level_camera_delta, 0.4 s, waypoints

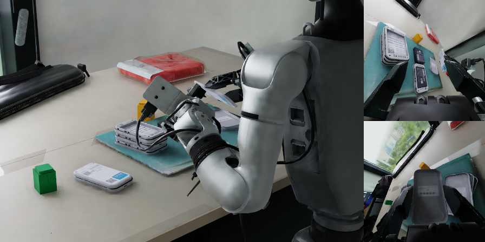R 76 462 1344, -86 36 36, 51 66 55, 59. L -5 449 1200, -21 26 94, 59 -74 33, 74. Camera 550, 0 37 93, 100 0 0

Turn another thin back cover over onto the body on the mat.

R492477486480495533489 L525484528528507473501
